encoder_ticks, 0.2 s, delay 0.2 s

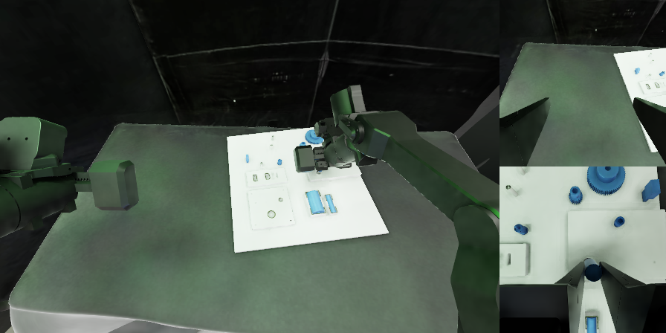R joints 9 126 106 -46 0 0, 519 -170 74, 41 6 -91, 15 -99 0, 14. L joints 1 70 74 -45 0 -1, 350 252 267, 74 1 -67, 2 -100 1, 86. Camera 175 -7 540, 57 6 -82, 5 -100 -4
2146,3482,3256,1529,2047,2053,14,2055,2845,2885,1534,2048,2040,86

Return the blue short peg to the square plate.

2145,3484,3236,1555,2043,2050,0,2055,2845,2885,1534,2048,2040,86
